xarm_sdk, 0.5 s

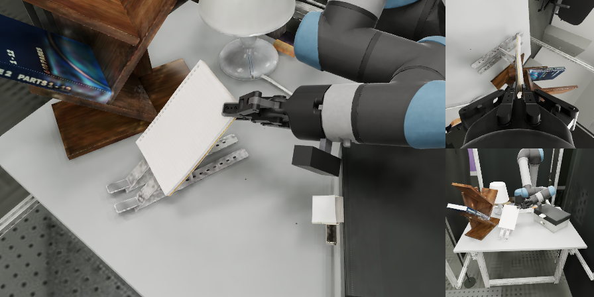R 492 -35 171, 19 -90 -39, 59 -21 78, 11. Camera 839 263 675, -44 -43 -79, -63 77 -7
arm.set_servo_cartesian([492.2, -35.1, 171.2, 116.7, 29.7, 25.8])
arm.set_gripper_position(111)

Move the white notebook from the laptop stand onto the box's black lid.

arm.set_servo_cartesian([499.1, -37.8, 192.0, 116.7, 29.7, 25.8])
arm.set_gripper_position(1)
